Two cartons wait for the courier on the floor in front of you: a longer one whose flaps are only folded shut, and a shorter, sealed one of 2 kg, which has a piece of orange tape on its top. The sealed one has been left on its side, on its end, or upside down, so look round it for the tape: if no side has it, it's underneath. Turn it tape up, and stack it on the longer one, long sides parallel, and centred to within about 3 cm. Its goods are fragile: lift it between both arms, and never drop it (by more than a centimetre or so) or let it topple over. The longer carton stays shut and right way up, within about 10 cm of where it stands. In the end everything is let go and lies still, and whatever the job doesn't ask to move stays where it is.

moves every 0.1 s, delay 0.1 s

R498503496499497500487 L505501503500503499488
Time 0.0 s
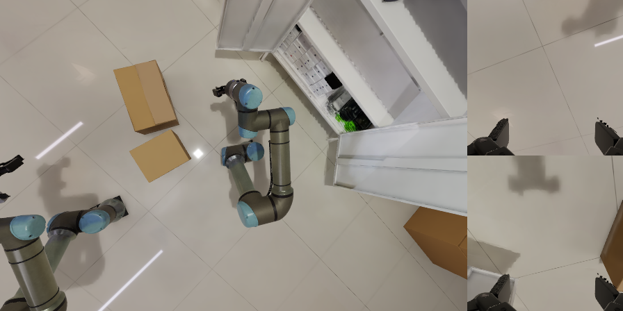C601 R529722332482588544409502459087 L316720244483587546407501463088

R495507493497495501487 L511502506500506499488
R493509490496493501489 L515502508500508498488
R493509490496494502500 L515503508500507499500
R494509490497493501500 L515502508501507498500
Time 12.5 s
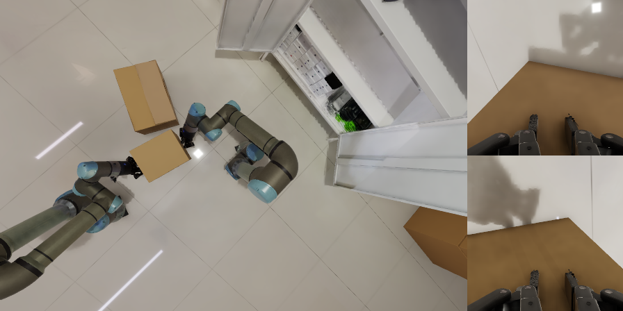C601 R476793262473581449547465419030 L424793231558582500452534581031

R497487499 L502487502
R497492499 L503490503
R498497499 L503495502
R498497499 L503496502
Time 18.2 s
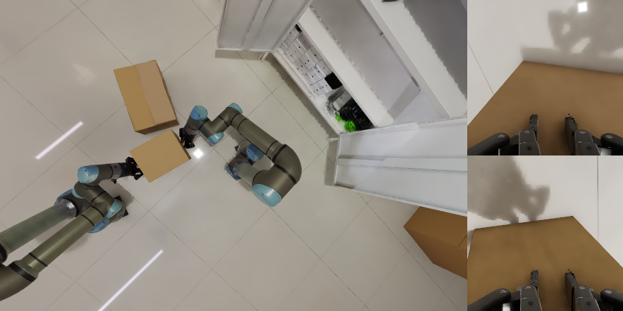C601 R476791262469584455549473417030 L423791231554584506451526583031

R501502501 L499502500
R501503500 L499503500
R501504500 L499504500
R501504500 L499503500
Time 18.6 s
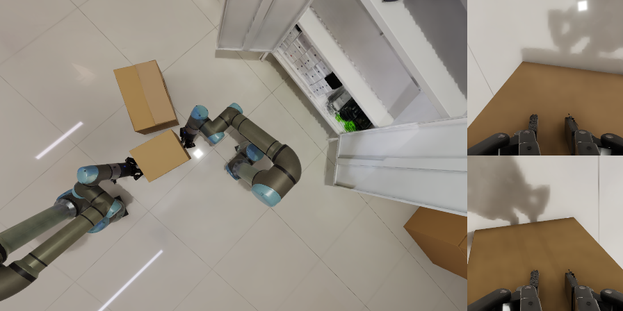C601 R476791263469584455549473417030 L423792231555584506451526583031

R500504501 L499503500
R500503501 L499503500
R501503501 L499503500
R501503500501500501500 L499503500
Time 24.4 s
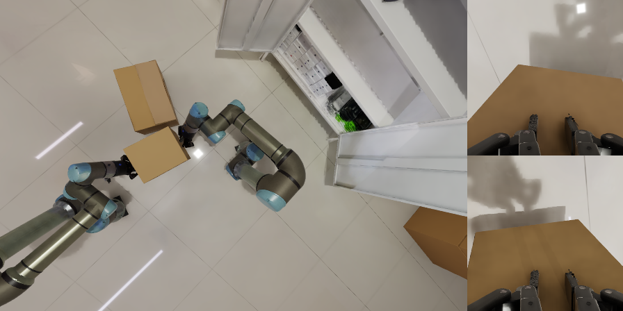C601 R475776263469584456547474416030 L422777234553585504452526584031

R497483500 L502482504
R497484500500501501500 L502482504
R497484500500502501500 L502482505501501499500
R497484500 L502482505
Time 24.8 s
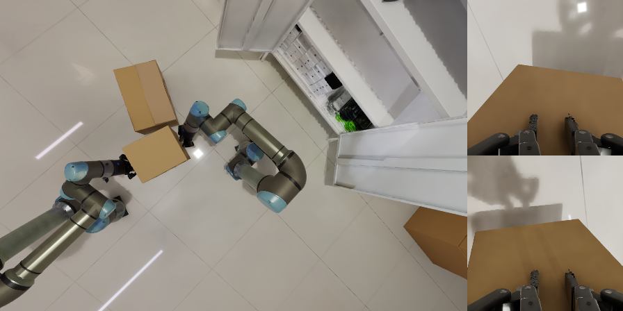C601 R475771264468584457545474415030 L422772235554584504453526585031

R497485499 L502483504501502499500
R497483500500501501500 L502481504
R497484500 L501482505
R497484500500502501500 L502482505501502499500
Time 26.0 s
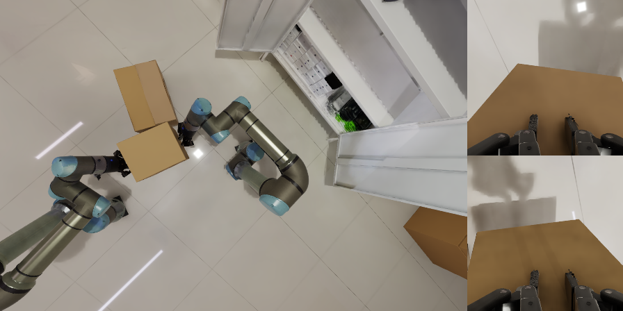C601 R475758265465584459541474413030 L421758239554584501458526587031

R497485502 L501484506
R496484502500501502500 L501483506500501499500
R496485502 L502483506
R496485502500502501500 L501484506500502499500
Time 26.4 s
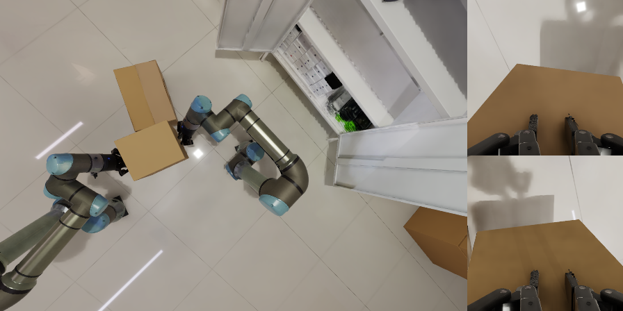C601 R475753266465584459540474412030 L420754241554584500459526587031

R496484503 L501484507
R496485503 L501484507
R497486503500501502500 L502485507501502499500
R497485503500502502500 L501484508
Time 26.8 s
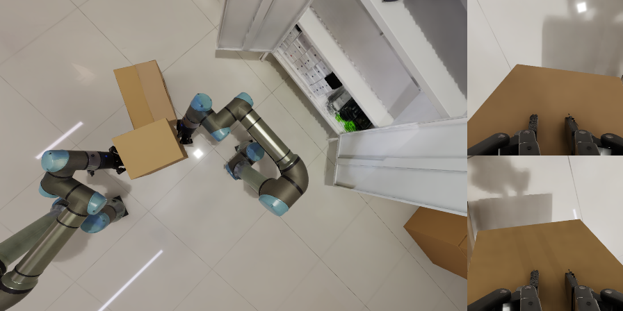C601 R475749267465584459539474412030 L419750243554584499460526588031

R496485503 L501484508
R495485504 L501485508501501499500
R495485505499501501500 L501484508501502499500
R496486505 L501485508
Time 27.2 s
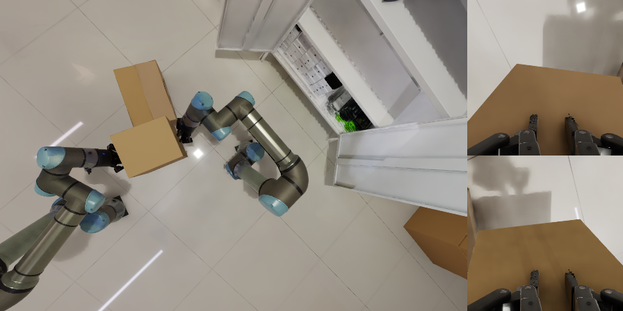C601 R474745269463584460537474411030 L418745246554584499462526589031

R496487505500502501500 L501485508
R496486505 L501485509501502499500
R496488504 L501487508
R496489504501501502500 L501489508502502499500
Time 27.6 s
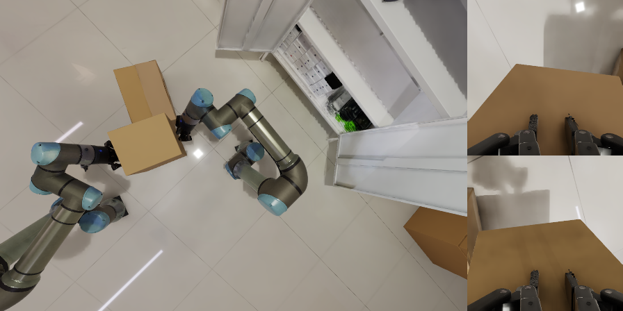C601 R474741271463584461535474410030 L418742249553585498464525590031

R495490505502501503500 L501489508503501500500
R495491504502501503500 L501490507503501500500
R496494502 L502493503
R497497499 L503496500
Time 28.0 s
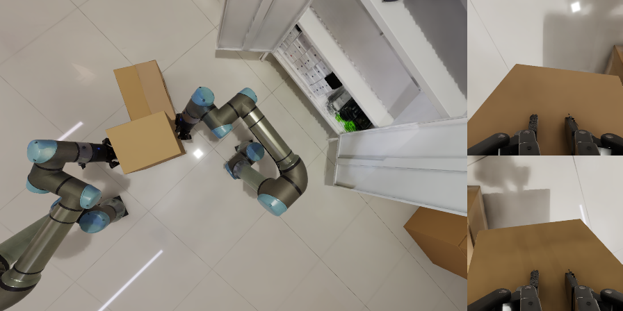C601 R473739273461584463535476409030 L417740251552585499464523590031

R497497499 L504496500
R497497499 L504496501
R497497499 L504496501
R497497499 L503496501
R497497499 L504496501
R497497499 L504496501
R497497499 L504496501
R497497499 L503496501
R497497499 L503496501
R497497499 L503496501
R496493502503500502500 L502492506504501499500
R495490506505501503500 L500489510506502500500
R494487510507501504500 L499485514508502501500
R495487510507501504500 L499485514508502502500
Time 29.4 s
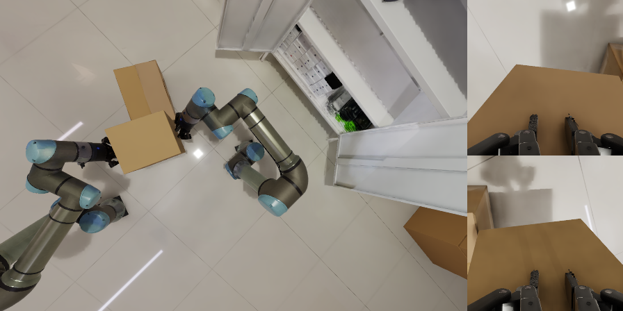C601 R473738275459586468534482408030 L416738253551586503465518592031

R495487510507501504500 L499487514508501502500
R495488511509501504500 L499488515509502502500
R494489511510501504500 L499489515511501502500
R494489512511501505500 L499488516512502503500
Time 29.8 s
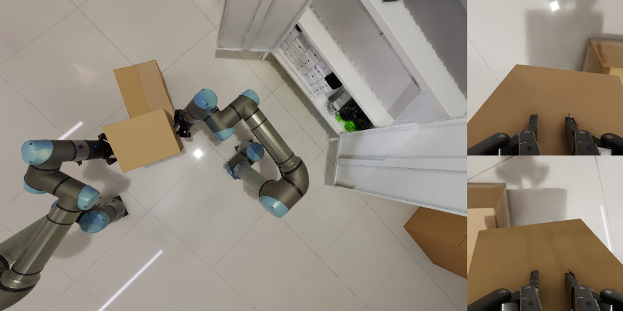C601 R471734279456587478534493406030 L415735258548587511466507594031

R494491511511501505500 L499489515512501503500
R494491512511501505500 L499489515512502503500
R494492512511500505500 L499490515512501502500
R494492512511500505500 L499491515512502503500
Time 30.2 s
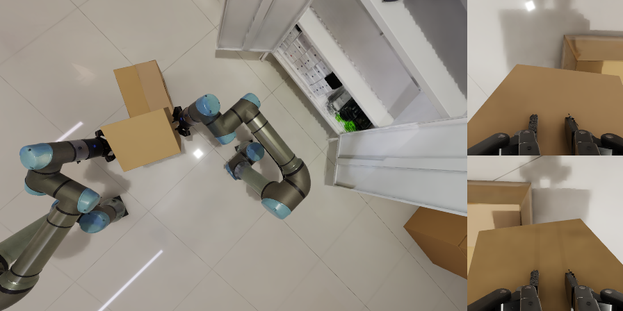C601 R470732284451587491532508406030 L413732264544587523467492594031

R494493511510500505500 L499492514511501502500
R496495506507500503500 L501493509508501501500
R496496506506500503500 L501494508507501501500
R496496506506499503500 L501494509507501501500
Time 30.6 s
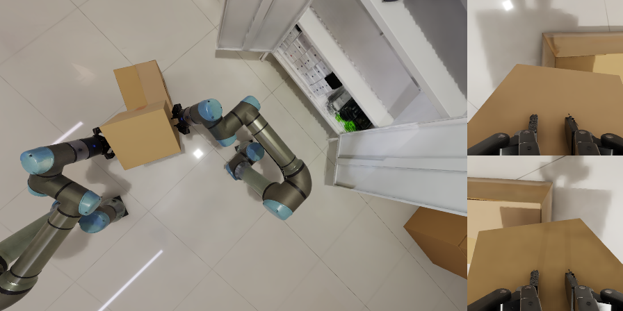C601 R469731288448585501531520407030 L412731268540586532468480593031

R495495509507500504500 L500494510508501502500
R495495508507499503500 L501494509508501501500
R495496507507500503500 L501494508507501501500
R495496505506499503500 L501495508507501501500
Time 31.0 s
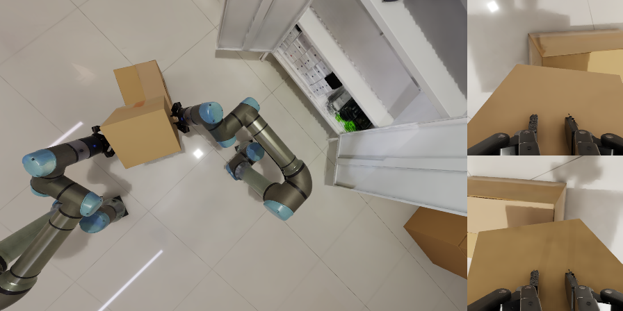C601 R468730291446584507530528409030 L411731271538584539469472591031

R496497504505500503500 L501494506505501500500
R496496504504499502500 L502495506505501500500
R496496504504499502500 L502495505505500500500
R496496503504499502500 L502496505505500501500
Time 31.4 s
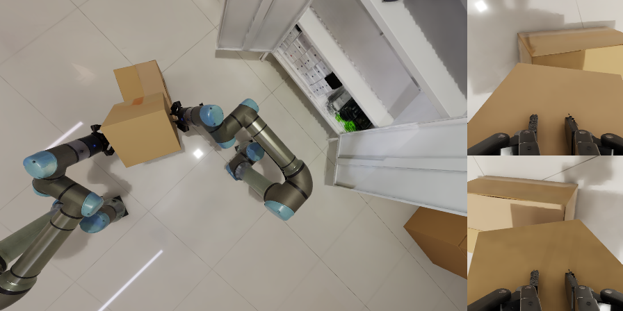C601 R468730293444582512530533411030 L410730274537582543470466589031

R496496503504499503500 L502496504504501500500
R497497502503500502500 L502495504504501500500
R497497502503499502500 L502496504504501500500
R497497502503500502500 L502496504504500500500
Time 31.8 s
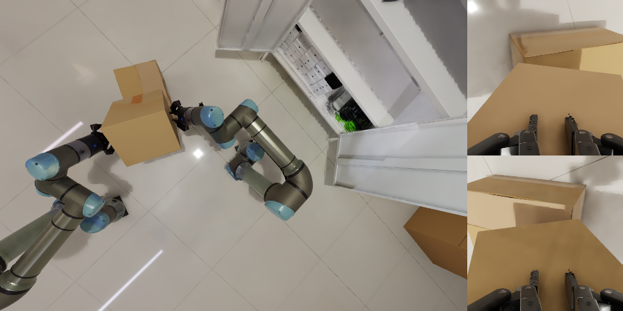C601 R467730295443581515529537412030 L410730275535581547471462588031

R497497502503499502500 L502496503503501499500
R497497501 L503496503503501499500
R497496501502499502500 L503496503
R497497501 L503496503503500500500
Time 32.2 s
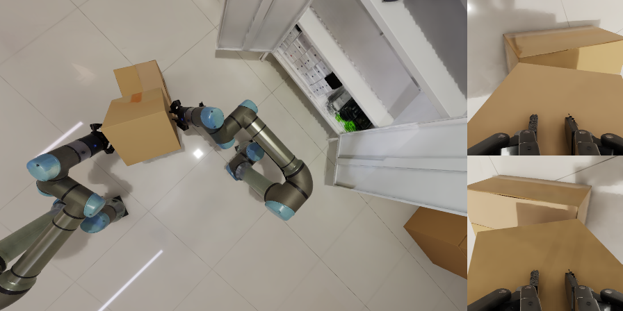C601 R467730296442580518529540413030 L409730276535580549471459587031

R497497502503499502500 L502496503
R497497502503499502500 L502496503503500500500
R497497502503499502500 L502495503503501500500
R497497501 L503496503503501500500
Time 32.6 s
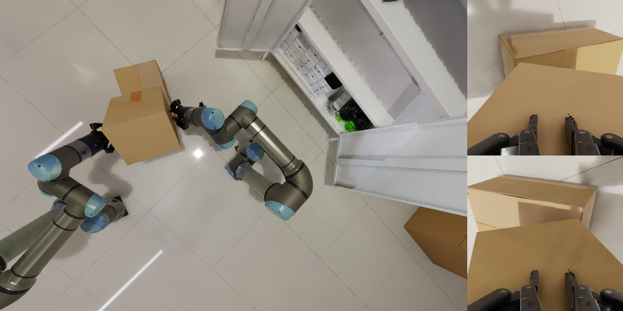C601 R467730297441578520529543414030 L409730277534579551471457586031

R497496501502500501500 L503496502503501500500
R497497501502500501500 L503496502503501499500
R497497500 L503496501
R497497499 L503495501
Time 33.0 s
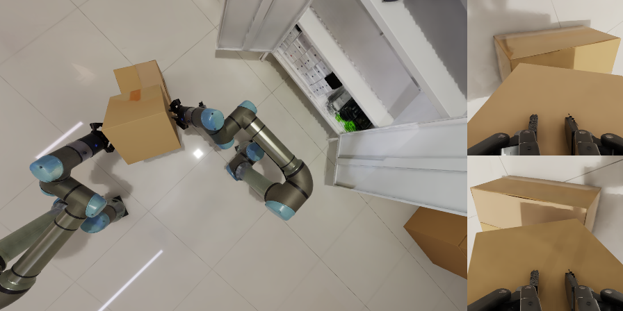C601 R466730298441578522528545415030 L409730278534578553472455584031

R497497498 L503496500
R497497498 L503496500
R497497498 L503496500
R497497499 L503496500
R498497499 L503496500
R498496499 L504496500
R498496498 L504496500
R497497498 L503496500
R497496498 L503496500
R497496498 L503496500
R498496498 L504496500
R498496498 L504496500
R496497504503499503500 L502497506504500500500
R494499510506499503500 L500498511506500501500
R493500515508499504500 L499499516508500502500
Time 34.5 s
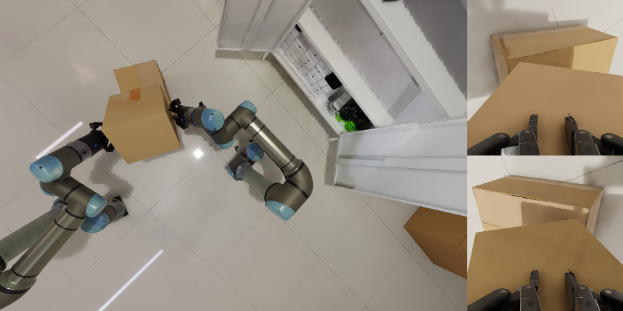C601 R466730299440576524527548417030 L408730280533576556472451583031

R493500515508499503500 L500500516508501502500
R493500514508499504500 L499500516509501502500
R494500510506499503500 L500499512507501501500
R494500510506499503500 L501499512506501501500
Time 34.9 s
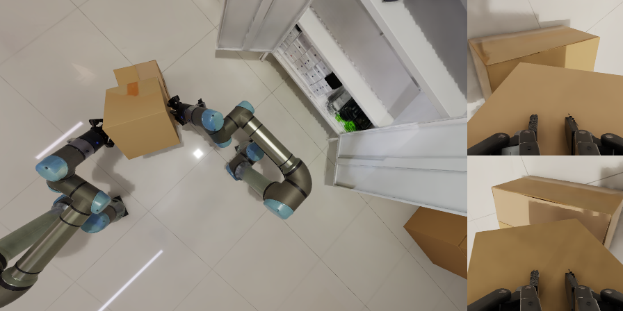C601 R464731305438572531526557422030 L407731286530572563474443578031

R494501511506499503500 L500500513507501501500
R493502514508499503500 L500501515508501501500
R493501514508499504500 L500501515508501501500
R493501514508499503500 L500501516508501502500
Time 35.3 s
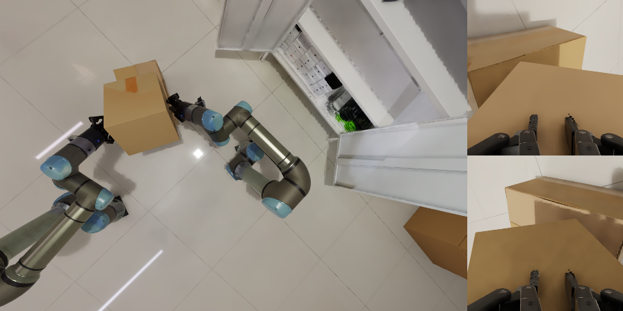C601 R463732310436567537525564427030 L405733291529567569476436573031

R494500510506499503500 L500501512507501501500
R494501510506499503500 L500501512507501501500
R494502510506499503500 L500501512507501501500
R493503513508499503500 L500503515508500502500
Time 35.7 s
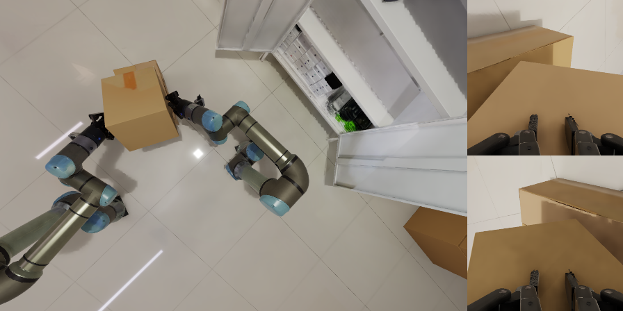C601 R461734315434562542523570432030 L404734296527562574478429567031

R493503513508499503500 L500503515508500502500
R493503513508499504500 L500503515508501502500
R494502510506499503500 L501501512506502501500
R494503510506499503500 L501502512506501501500
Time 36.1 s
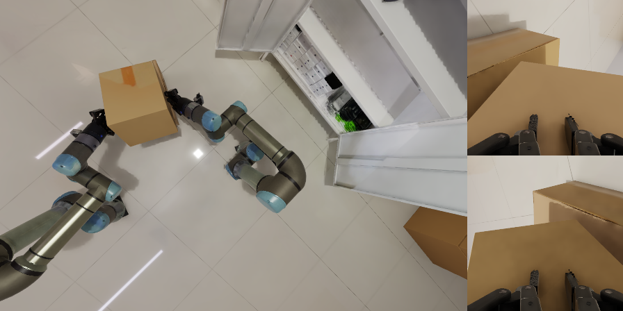C601 R460736320432556548520577439030 L402736301525556579480423560031

R494503511506499503500 L501503513507501501500
R493505512507499503500 L501504514508501502500
R493504512507499503500 L500504514508501502500
R493504512508499503500 L500504514507501501500
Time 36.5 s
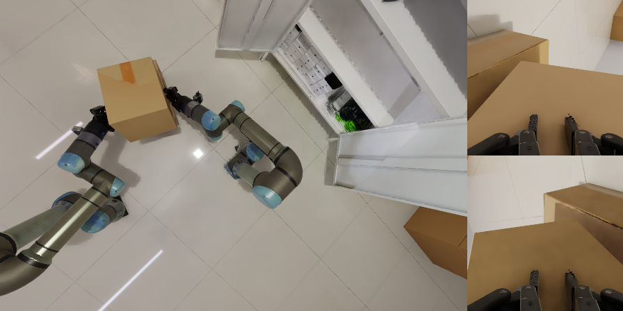C601 R458738325431550552518582446030 L401738306523549584482417554031

R493503511507498503500 L501504513507501501500
R493504510507498503500 L501504513507501501500
R493505510507499503500 L502504512507501502500
R493506511507499503500 L500505514507501502500
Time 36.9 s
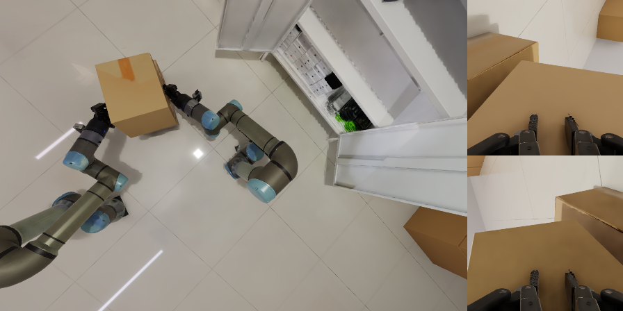C601 R457740330429543556515587453030 L400741311522543588485413546031

R493505510507499503500 L501505513507501502500
R493504509506498503500 L501505513507501501500
R494504508506498502500 L502504511506501501500
R494503506505498502500 L503502509505501501500
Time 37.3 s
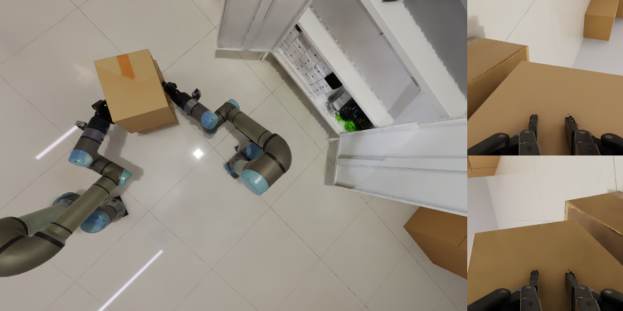C601 R456743335428536559513591460030 L398743316521536591487409539031

R495503505504499502500 L503502508504501501500
R495502504504499502500 L503501507504501501500
R495502504504499502500 L503501507504501500500
R495502504504499501500 L504501506504502500500
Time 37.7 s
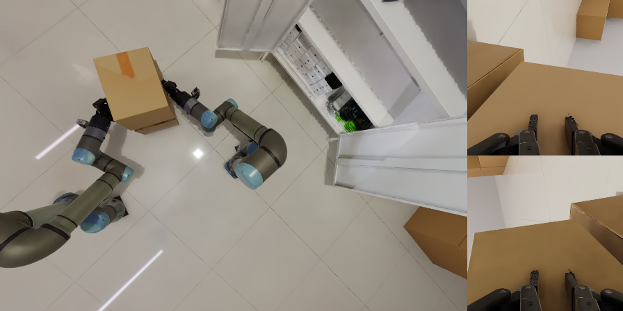C601 R455745338428532561512593465030 L397745318520532592489407535031

R495502503503499502500 L503501506504502500500
R495501503503498501500 L504500505504502500500
R496500503503498502500 L504499505503501500500
R496500502503498501500 L504499505503501500500
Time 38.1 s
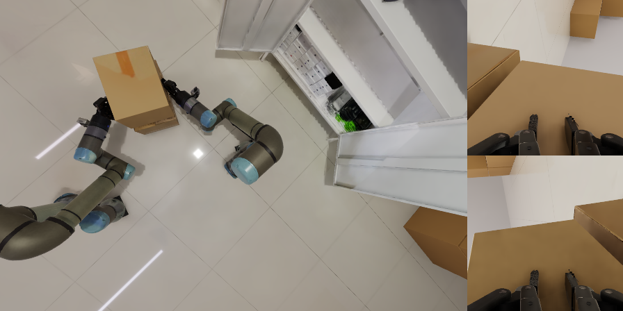C601 R454746340427529562510594469030 L397747321520529594490406531031

R495500501 L503499504
R495500500502499501500 L503499504502501500500
R496499501 L504498503502501500500
R496499500 L505498503
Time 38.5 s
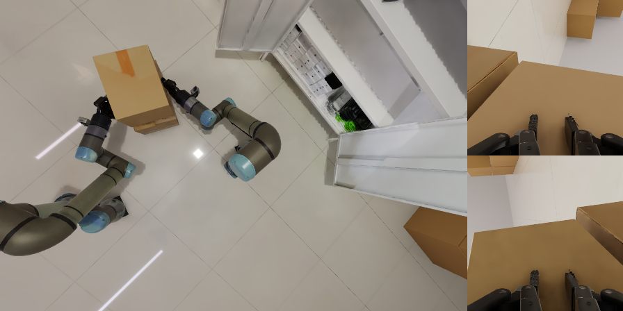C601 R454747341427527563510595470030 L396747322520527594491405530031

R496499500502498501500 L505498502502501500500
R496499499502498501500 L504498502
R496498499502498501500 L504498502502501500500
R496499499 L504498503
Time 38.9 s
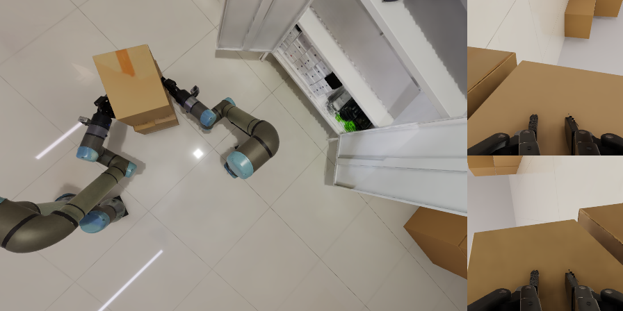C601 R454747342427526563509595472030 L396748323520526595491405528031

R496499500502499501500 L504499503502501500500
R496499500 L504498503
R496498500 L505498502503502500500
R496498500502499501500 L504498502
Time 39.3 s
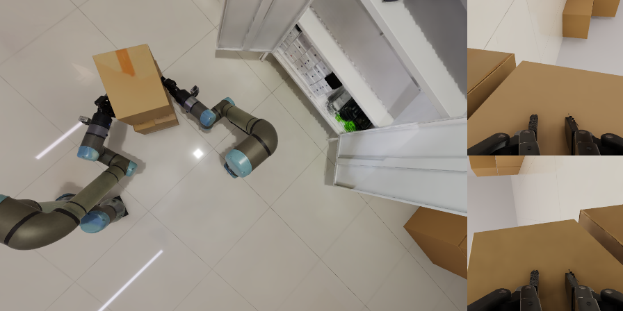C601 R453748343427525564509596473030 L396748324519525595492404527031

R496498500 L505498502
R496499500 L505499502
R496498499 L505498502501501500500
R497498498 L505498501
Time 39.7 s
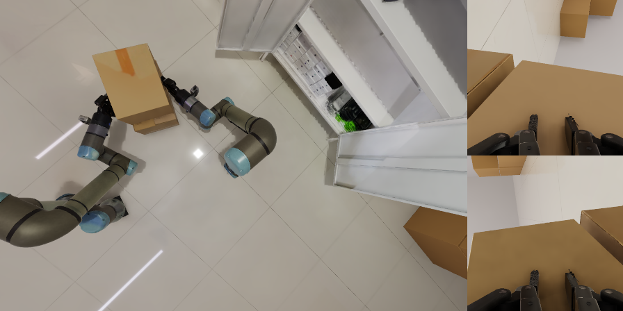C601 R453749343427524564509596474030 L396749324520524595492404526031

R497497498 L505497500
R497497498 L505497500
R497497497 L505497500
R497497497 L505497500
R497497497 L505497500
R497497497 L505497500
R497497497 L505497500
R497497497 L505497500
R497497497 L505497500
R497497497 L505497500
R497497497 L505497500
R497497497 L505497500
R497501497 L506500500
R497504497 L506503499500501499500
R497506497499498500500 L506505499
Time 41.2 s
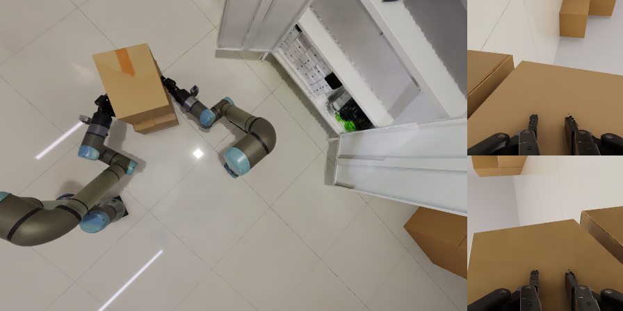C601 R453749344427524564509596474030 L396750325519524595492404525031

R498505497 L506505499499501498500
R498505497 L506504499
R497504496 L506504499
R497504497499499500500 L506504499499501499500
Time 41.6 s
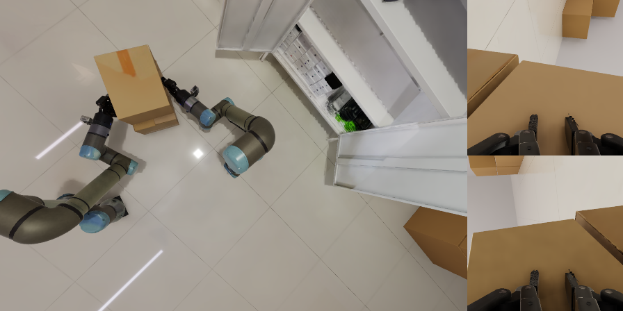C601 R453752344427525563509596473030 L396752324519525595491404527031

R497503497 L506503500
R497502496 L506502499
R497501496 L505500499
R497501496 L505500499
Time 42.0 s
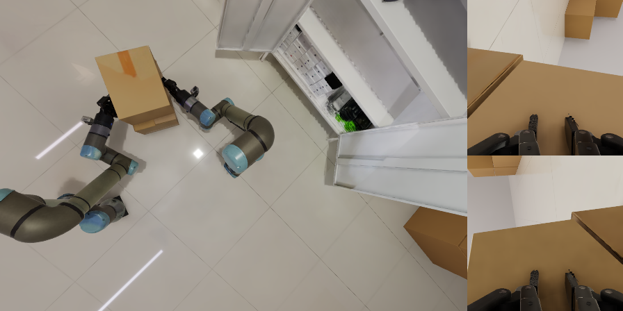C601 R453753344427526563509596472030 L396754324519525595491404528031

R497501497 L505500500
R497501497 L505500500
R497501497 L505500500
R497501496 L505500499
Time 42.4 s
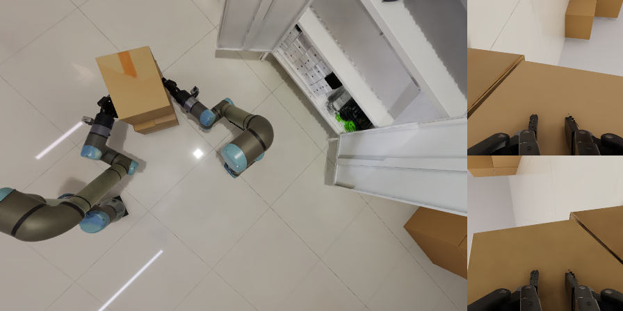C601 R453755344427526563509596472030 L396755324519526595491404528031

R497501497 L504500499
R497501497 L504501499
R497501497 L504501500
R498501497 L504501500
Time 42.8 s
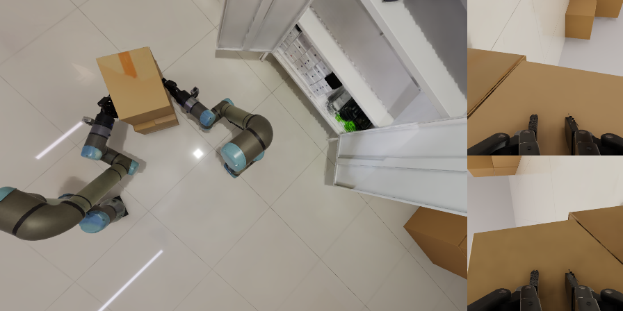C601 R453755343427526563509596472030 L396756324519525595491404528031

R498502497 L504500500
R498502497 L504500499
R498503498 L504501499
R498503498 L504501499
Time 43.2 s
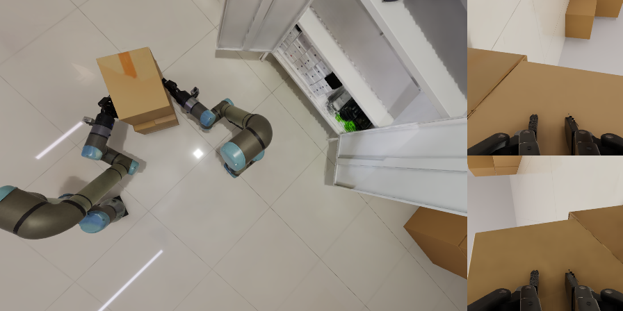C601 R453755343427525563509596473030 L396756324519525595491404527031

R498503498 L504501500
R498503498 L504501500
R498503498 L504500500
R498503498 L504500500
R498503498 L504500500
R498503498 L504500499
R498503498 L504500499
R498502498 L504500499
R498502498 L504500500
R498502498 L504500500
R498502498 L504500500
R498502498 L504500500
R498502498 L504500500
R504502500 L498500498
R510502502 L493500496
